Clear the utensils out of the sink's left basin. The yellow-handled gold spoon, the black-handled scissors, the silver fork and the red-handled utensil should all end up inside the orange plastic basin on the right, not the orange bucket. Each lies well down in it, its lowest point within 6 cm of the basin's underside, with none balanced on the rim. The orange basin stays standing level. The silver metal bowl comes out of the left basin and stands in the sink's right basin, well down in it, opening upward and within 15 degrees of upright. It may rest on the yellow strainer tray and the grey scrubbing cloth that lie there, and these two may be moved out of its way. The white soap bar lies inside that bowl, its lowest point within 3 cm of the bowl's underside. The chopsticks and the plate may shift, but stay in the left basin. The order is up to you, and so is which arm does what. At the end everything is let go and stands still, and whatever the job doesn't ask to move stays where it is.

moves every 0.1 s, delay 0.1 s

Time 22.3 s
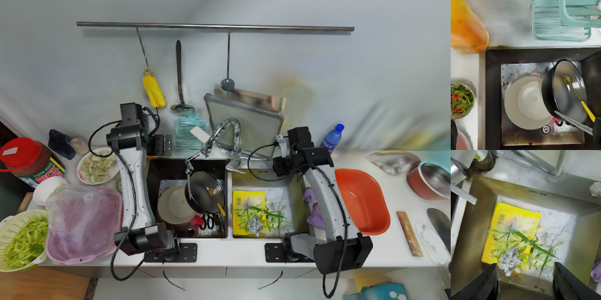C555 R552691360483590540596505528041 L442669365500587550600500500098

R477517494500495501500
R477517494500495501500
R474519495500494502500
R468523492499492502500
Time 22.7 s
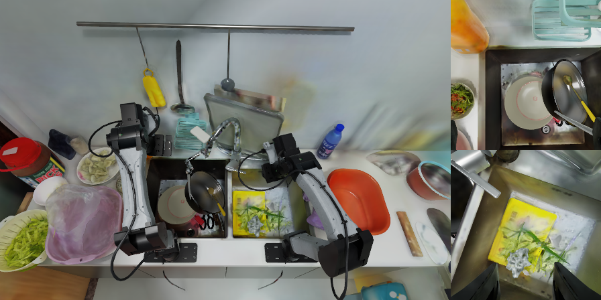C555 R543699358479590537592506538041 L442669365500587550600500500098

R476518493499495501500
R475519493499495501500
R473522494499494501500
R469527493497492501500
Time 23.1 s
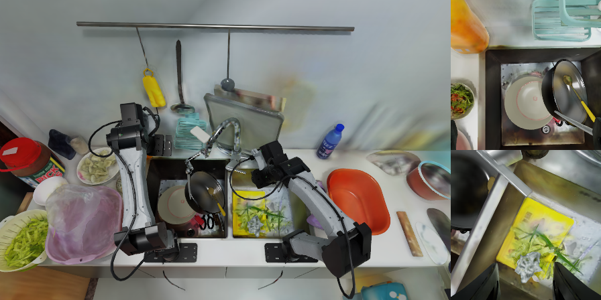C555 R533705356473590535588508546041 L442669365500587550600500500098

R477522494497495501500
R475521493498495501500
R471522492498493502500
R466527491498492501500
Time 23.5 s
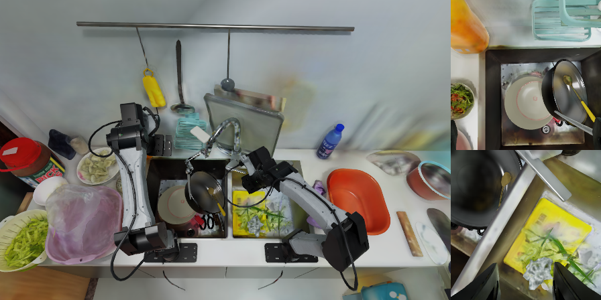C555 R523714354469590531583510555041 L442669365500587550600500500098

R475523492497494501500
R475521491497494501500
R471522492498494502500
R465526489498492502500
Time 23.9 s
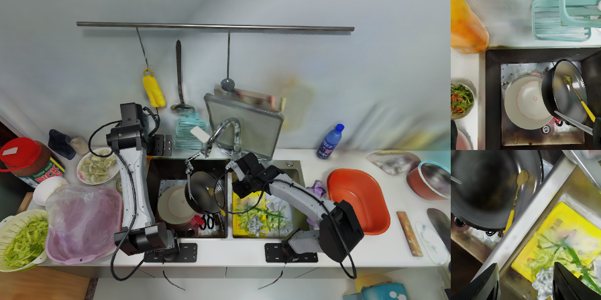C555 R515720353466590528579510561041 L442669365500587550600500500098

R475522489497494501500
R475521489497494501500
R470521491497493502500
R464526488497491502500
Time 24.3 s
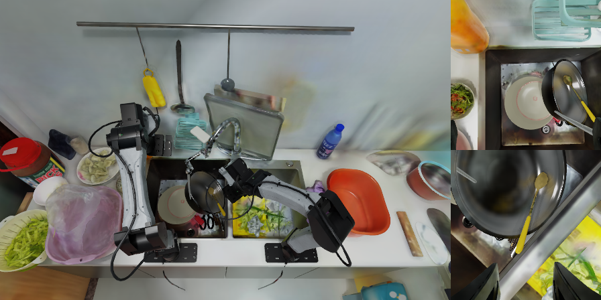C555 R505727351463590525573512567041 L442669365500587550600500500098

R473521489496493501500
R472520489497494502500
R467519491497493503500
R463522490497492502500
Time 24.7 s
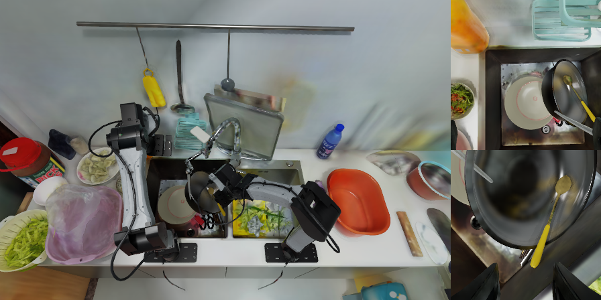C555 R495736348460590520566513574041 L442669365500587550600500500098

R469516492497493502500
R467506497499494504500
R467500500500495506500
R468500500500495505500
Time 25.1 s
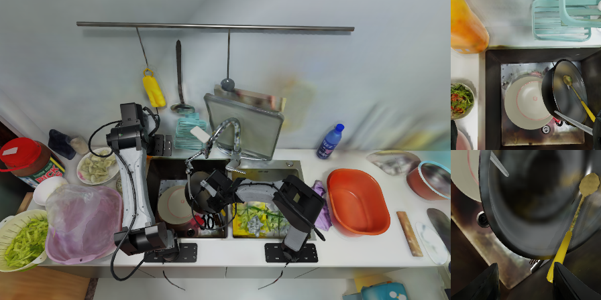C555 R488744345460591514561515577041 L442669365500587550600500500098

R472501499500496504500
R474499500500496504500
R477498500500497504500
R478497500500497504500
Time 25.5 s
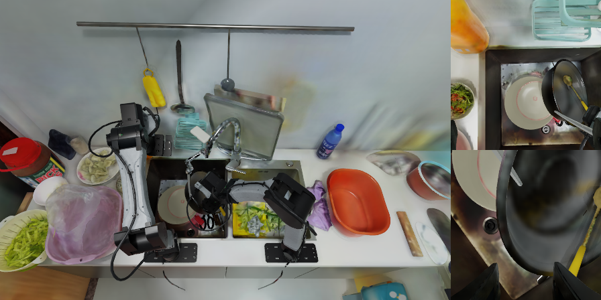C555 R484746345460591512559516579041 L442669365500587550600500500098

R479497500501497504500
R479497500501497504500
R479497500500497504500
R481496501500498504500
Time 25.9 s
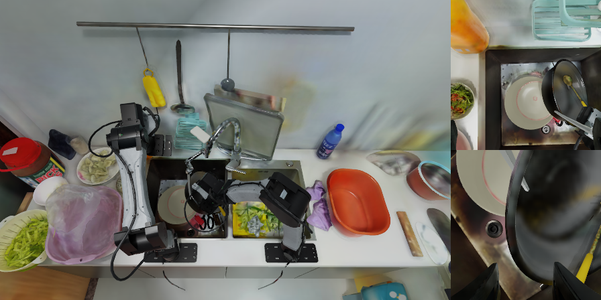C555 R481748344459590512557516580041 L442669365500587550600500500098

R484494501500498504500
R486493501500498504500
R486493501501498504500
R486493501501498504500
R487493501501499504500
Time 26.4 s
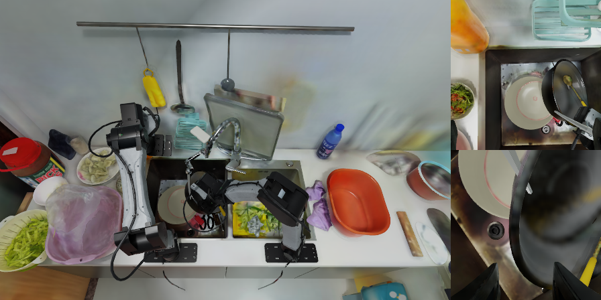C555 R480748344458590511557516581041 L442669365500587550600500500098

R488493501500499503500
R488494501500499503500
R488494501500498503500
R488494501500498503500
R488494501500499503500
R489494501500499503500
R489494501500499503500
R489494501500499503500
R489494501500499503500
R489494501500499503500
R489494501500499503500
R489494501500499503500
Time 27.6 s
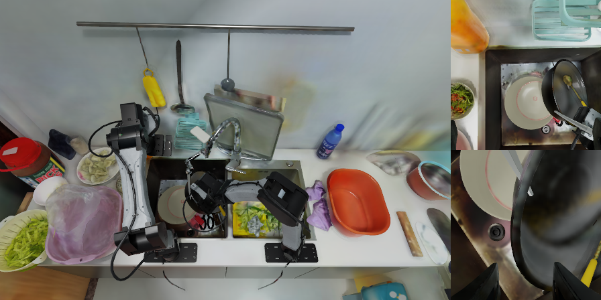C555 R479748344458590511557516581041 L442669365500587550600500500098

R490495500
R493497499
R496499499
R498499500
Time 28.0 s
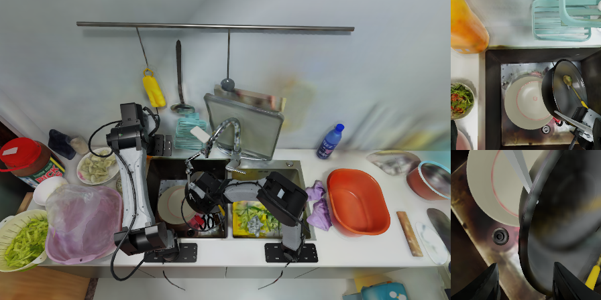C555 R477746344456589511556517581041 L442669365500587550600500500098

R498499500
R498499500
R498499501
R498499500
R498499501
R498499501
R496504501
R493508502
R491514502
R491516502
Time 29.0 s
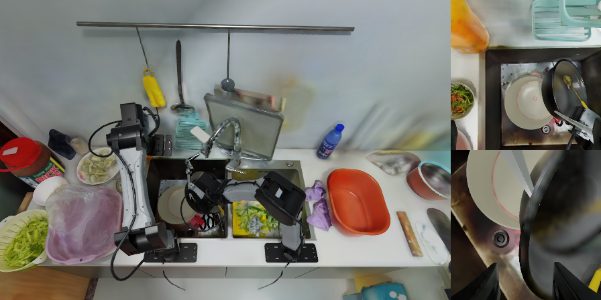C555 R476748345455589511555518581041 L442669365500587550600500500098

R491516502
R492514502
R494509502
R495507502
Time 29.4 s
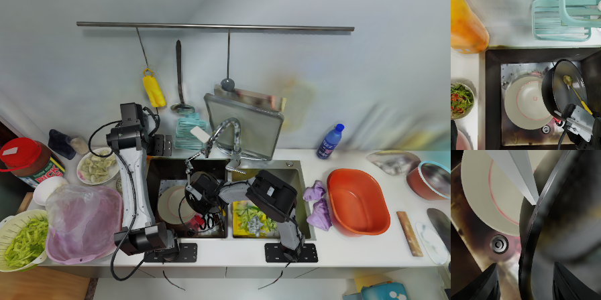C555 R474754345456589510555518581041 L442669365500587550600500500098

R494506502
R494507502
R495508502
R496507503
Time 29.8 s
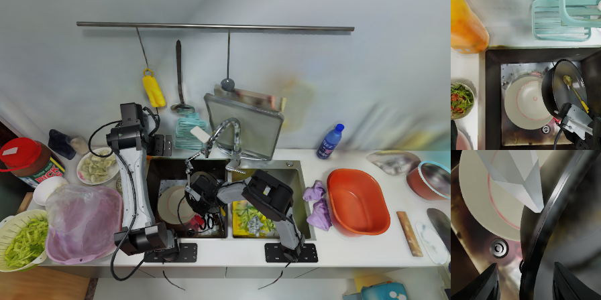C555 R472756345455589510555518581041 L442669365500587550600500500098

R495507503
R496505502
R497503502
R499501501
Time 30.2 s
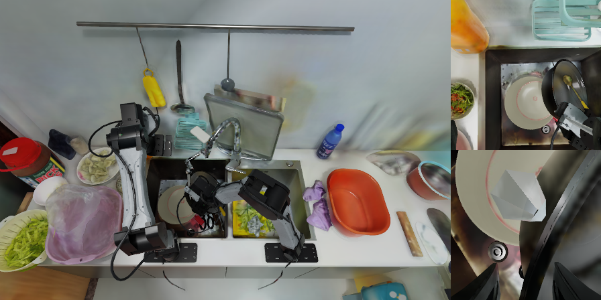C555 R471758345456589510555518581041 L442669365500587550600500500098

R499500502
hold
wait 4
R500501501501500500460
R500501501501500500460
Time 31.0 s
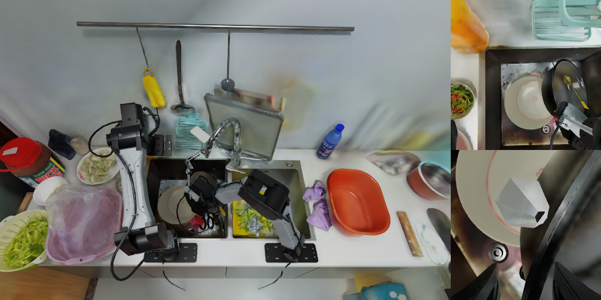C555 R471758346455589510555519581028 L442669365500587550600500500098

R501501500501500499484
R502501500500500499493
R501501500500500499493
R501501499500500499493
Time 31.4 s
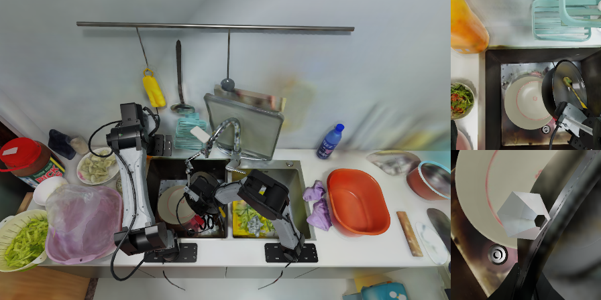C555 R470758346455589511555518581008 L442669365500587550600500500098

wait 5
R499498496502498496493
R496497493505497492493
R495492489509496487493
R494488489512496484493
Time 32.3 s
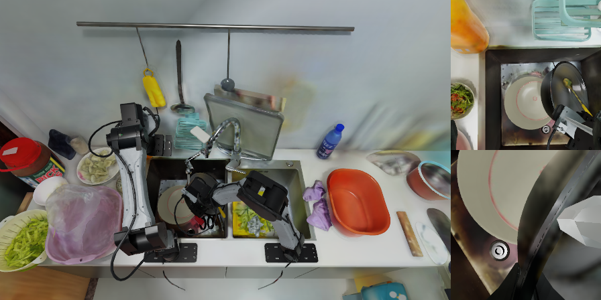C555 R469758342462592511554513583008 L442669365500587550600500500098

R494479491515495483493
R494471497518494483493
R494458501519491487493
R494450502518486490493
